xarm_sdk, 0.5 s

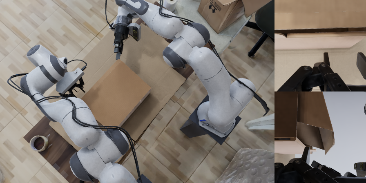R 572 -155 235, -53 85 1, 2 0 100, 88. L 593 113 185, -50 1 -87, 2 100 -1, 45. Camera 180 131 1375, 16 -18 -97, -75 -66 0
right.set_servo_cartesian([572.1, -155.4, 234.8, 89.2, -1.0, -148.3])
right.set_gripper_position(850)
left.set_servo_cartesian([592.5, 113.5, 185.3, -179.6, -29.8, 178.4])
left.set_gripper_position(437)

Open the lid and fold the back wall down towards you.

right.set_servo_cartesian([547.8, -119.9, 234.7, 90.2, -0.3, -149.6])
left.set_servo_cartesian([571.0, 80.5, 182.2, -180.5, -35.0, 180.2])
left.set_gripper_position(438)
